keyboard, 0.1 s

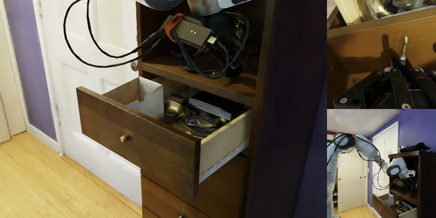R 158 266 738, 36 90 25, -57 0 82, 12. Camera 512, 0 45 90, 100 0 0

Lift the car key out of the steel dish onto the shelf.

> z18
